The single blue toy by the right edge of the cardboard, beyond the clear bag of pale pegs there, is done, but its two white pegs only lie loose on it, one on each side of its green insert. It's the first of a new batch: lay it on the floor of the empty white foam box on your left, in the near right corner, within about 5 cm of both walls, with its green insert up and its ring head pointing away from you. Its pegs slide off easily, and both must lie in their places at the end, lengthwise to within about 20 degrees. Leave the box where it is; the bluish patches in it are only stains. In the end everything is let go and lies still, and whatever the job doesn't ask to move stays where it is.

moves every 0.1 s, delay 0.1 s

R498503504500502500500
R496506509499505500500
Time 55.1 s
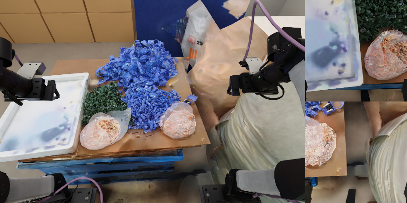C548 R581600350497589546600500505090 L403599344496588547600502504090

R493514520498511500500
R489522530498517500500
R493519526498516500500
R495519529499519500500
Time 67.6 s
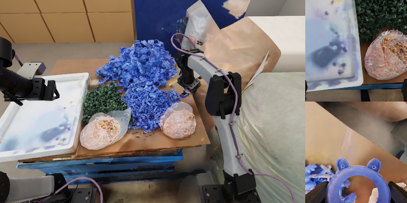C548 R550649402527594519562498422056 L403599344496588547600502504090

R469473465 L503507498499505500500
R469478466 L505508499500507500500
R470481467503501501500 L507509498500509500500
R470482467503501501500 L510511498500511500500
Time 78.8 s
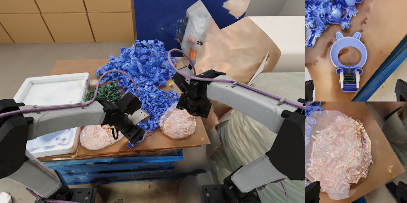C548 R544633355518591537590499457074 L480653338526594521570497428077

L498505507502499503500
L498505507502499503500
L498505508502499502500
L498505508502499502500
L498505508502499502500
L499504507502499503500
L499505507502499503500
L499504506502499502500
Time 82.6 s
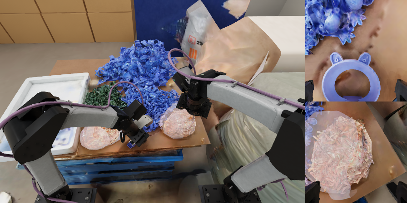C548 R544633355518591537590500457074 L484669343524594522570499429077

L499509503
L499507502
L499504501
L498504501
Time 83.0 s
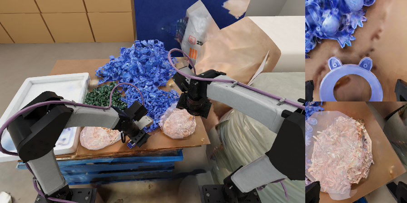C548 R544633355518591537590500457074 L484670343524594522570499429077

L497504500
L497504500
L498504500
L498504500
L498504500
L498504500
L497504501
L497504501
L498504500
L498503499
L498503500
L498503500
L498503500
L498503500
L498503500
L498503500
L499503499
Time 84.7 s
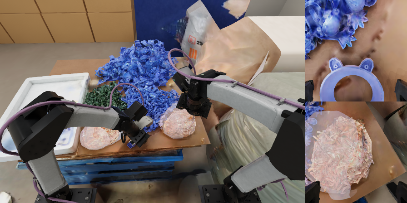C548 R544633355518591537590500457074 L484671343524594523570499429077

L499502499
hold
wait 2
L500500500500500500495
L500500500500500500495
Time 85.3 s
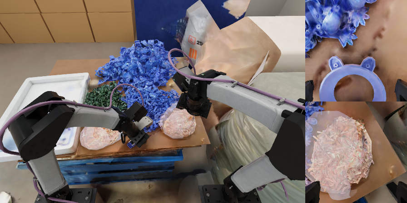C548 R544633355518591537590500457074 L484671343523595523570500429076

L500500500500500500492
L500500500500500500492
L500500500500500500492
L500500500500500500492
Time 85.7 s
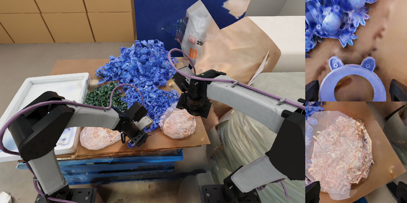C548 R544633355518591537590500457074 L484671343523595523570500429064

L500500500500500500492
L500500500500500500492
L500500500500500500492
L500500500500500500492
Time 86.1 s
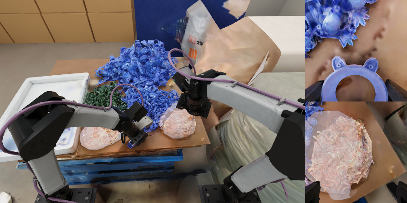C548 R544633355518591537590500457074 L484671343523595523570500429056

L500500500500500500495
L500500500500500500495
L500494500500500500506
L500489500
